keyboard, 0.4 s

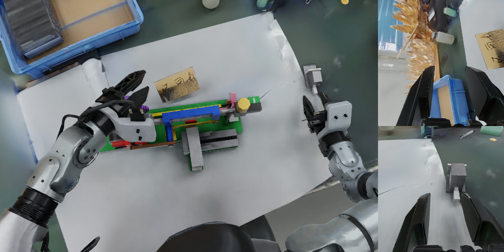R 293 789 206, -20 36 91, 98 3 20, 34. L -86 623 192, 56 39 73, 4 87 -49, 36. Camera 824, 0 98 18, 100 0 0

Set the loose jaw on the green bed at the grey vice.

R> d2 f3 w2 i1 e2 j1 x1 L> a23 w3 i1 q4 l1
